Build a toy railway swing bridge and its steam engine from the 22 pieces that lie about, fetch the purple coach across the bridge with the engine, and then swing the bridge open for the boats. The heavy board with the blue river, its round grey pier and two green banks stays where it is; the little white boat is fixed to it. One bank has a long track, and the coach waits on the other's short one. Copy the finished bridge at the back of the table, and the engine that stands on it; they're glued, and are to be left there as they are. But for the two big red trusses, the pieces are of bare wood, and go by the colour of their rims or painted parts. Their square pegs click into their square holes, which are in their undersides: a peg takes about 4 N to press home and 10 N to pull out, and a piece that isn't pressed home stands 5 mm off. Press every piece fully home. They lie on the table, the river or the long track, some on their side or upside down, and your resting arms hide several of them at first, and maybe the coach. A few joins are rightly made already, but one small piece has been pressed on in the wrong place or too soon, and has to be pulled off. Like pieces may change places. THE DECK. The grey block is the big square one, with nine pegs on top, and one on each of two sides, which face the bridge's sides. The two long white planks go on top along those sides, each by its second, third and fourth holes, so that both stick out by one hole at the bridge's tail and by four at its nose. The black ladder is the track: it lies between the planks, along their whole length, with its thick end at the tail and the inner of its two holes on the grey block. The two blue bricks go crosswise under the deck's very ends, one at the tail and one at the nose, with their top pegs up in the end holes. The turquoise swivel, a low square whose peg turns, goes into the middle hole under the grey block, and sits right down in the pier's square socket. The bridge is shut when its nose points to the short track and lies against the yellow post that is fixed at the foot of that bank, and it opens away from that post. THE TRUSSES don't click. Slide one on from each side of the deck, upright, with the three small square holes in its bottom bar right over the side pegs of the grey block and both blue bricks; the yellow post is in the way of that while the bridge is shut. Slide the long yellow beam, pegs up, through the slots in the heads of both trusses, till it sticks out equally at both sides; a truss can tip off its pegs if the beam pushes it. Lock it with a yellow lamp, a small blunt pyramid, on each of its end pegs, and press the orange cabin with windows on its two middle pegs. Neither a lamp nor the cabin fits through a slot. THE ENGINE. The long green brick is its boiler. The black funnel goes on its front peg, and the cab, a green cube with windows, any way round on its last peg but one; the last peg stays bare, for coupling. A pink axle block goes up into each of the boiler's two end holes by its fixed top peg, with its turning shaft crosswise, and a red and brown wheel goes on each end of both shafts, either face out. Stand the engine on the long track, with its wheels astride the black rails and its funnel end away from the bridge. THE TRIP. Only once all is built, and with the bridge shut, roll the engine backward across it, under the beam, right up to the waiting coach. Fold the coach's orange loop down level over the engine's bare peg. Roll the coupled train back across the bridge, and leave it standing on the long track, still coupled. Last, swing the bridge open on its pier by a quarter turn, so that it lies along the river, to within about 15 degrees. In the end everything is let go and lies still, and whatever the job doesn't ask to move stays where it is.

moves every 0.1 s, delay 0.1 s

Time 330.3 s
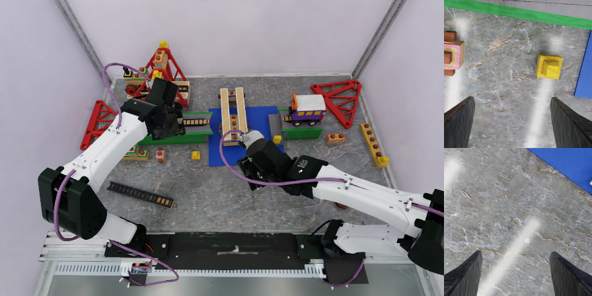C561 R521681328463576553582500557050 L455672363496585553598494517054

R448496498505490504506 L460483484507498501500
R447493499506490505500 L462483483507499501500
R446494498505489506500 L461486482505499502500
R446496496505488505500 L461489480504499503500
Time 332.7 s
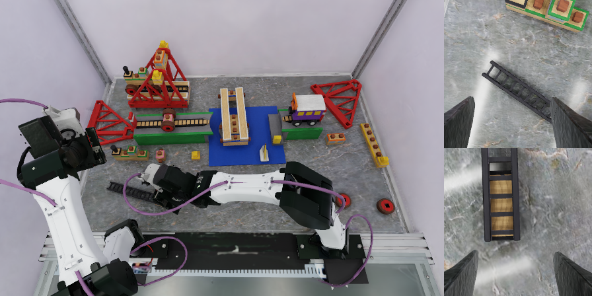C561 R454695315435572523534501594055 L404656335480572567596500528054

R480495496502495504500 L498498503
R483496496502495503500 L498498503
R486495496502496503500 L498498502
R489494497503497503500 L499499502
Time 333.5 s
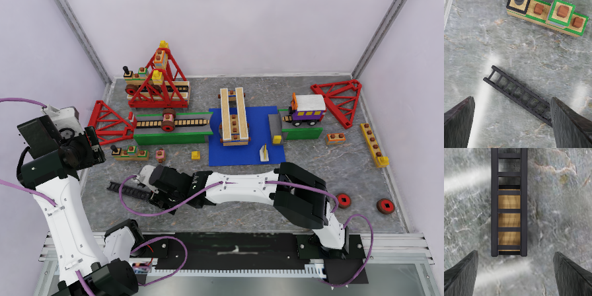C561 R450696314433571521531501595055 L404655336480570568596500528054

R494496498502499502500
R497498499
hold
hold
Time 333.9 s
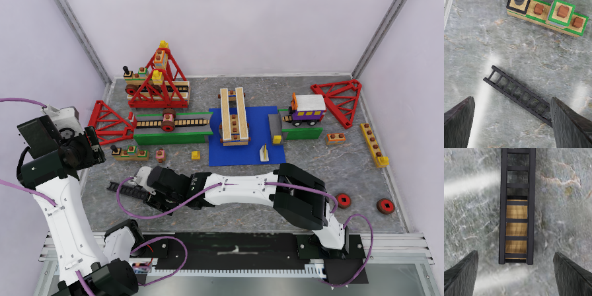C561 R448694313431570521529500596055 L404655336480570568596500528054

R501501502
R501500502
R501501502
R501501502
R501501502
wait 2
R498507504
R495513506499501500500
R493517507
R494513506
R495508505
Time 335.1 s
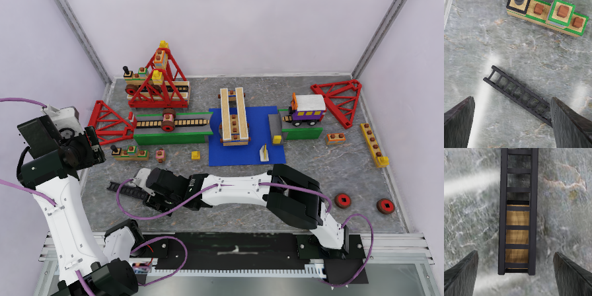C561 R447699314432571521529500596055 L404655336480570568596500528054

R494503505
R493502504500501503500
R493503504
R495506503
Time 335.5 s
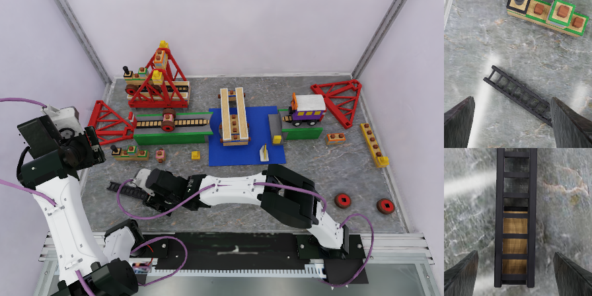C561 R446701315432570521529500596055 L404655336480570568596500528054

R495506503
R496504503
R497501503
R498499503
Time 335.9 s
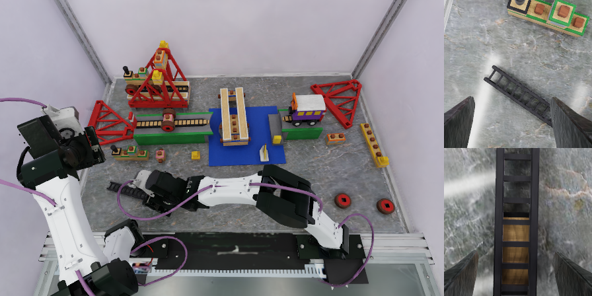C561 R445704315432570521529500596055 L404655336480570568596501528054

R498497503
R498497503
R499498502
R499499502
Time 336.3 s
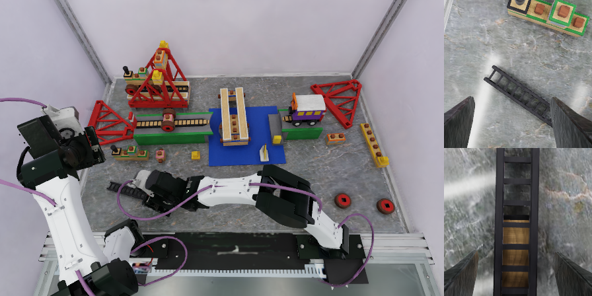C561 R444704315431570521529500596055 L404655336480570568596501528054

R500499502
hold
hold
hold
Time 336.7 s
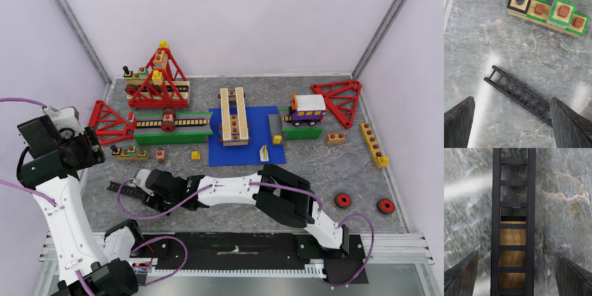C561 R444704316431569522530500595055 L404655336480570568596501528054

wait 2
R499500497
R499500496
R499500495
R499500494
R499500495500499500500
R499500495
R499500495500499500462
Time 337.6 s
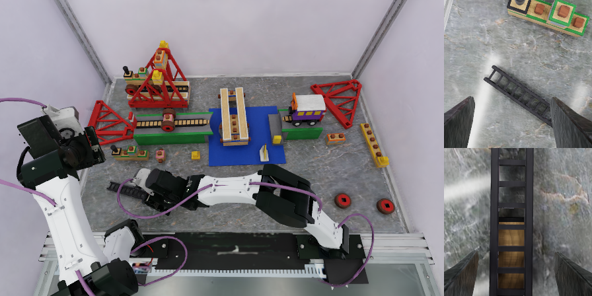C561 R444703316431569522530500595055 L404655336480570568596501528054

R499500495500499500462
R499500495500499500473
R500500495500499500487
R500501495500499500487
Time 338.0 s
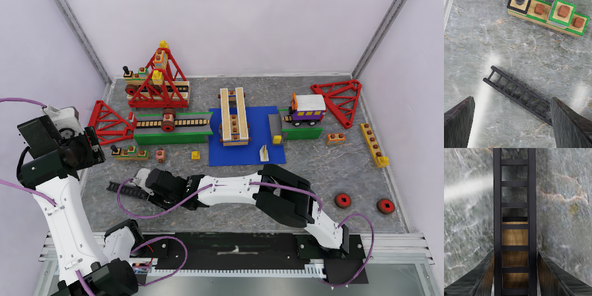C561 R444703316431569522530500595031 L404655336480570568596501528054

R500501495500499500487
R500501495
R500501496
R500501498
hold
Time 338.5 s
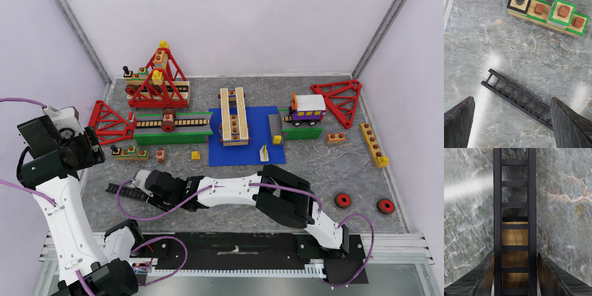C561 R444703315431569521530500596031 L404655336480570568596501528054

hold
hold
R502501501
R502501501
R502501501
R502501501
R502502500
R502501500
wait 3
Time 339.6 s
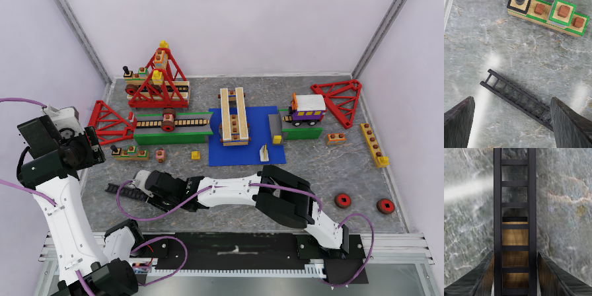C561 R443703314430569521529501596031 L404655336480570568596501528054

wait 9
R501486500
R500470501500500500490
R505460506500503500490
R508449511500505501490
R508442517501508503490
R508437523502510505490
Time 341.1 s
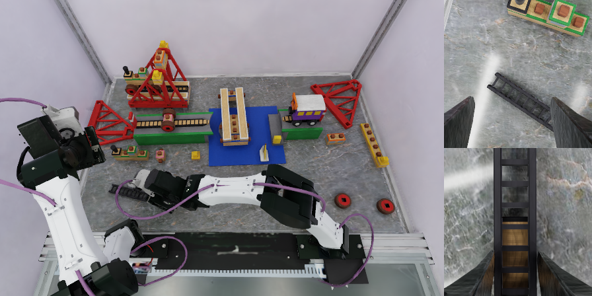C561 R447700314434573520530501595031 L404655336480570568596501528054

R508436528502513507490
R511438529503514506490
R513441528503514506490
R514442528503514505490
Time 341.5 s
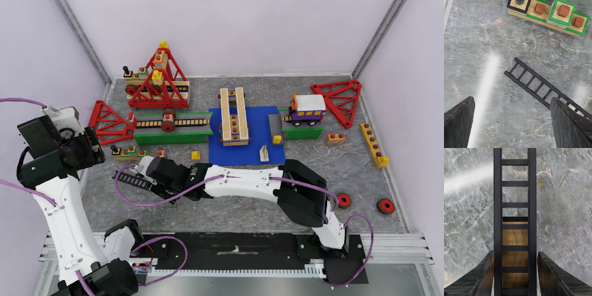C561 R452689319436573526539501592031 L404655336480570568596501528054

R515443528503515505490
R516443530503515505490
R518445530503516505490
R520447530503516505490
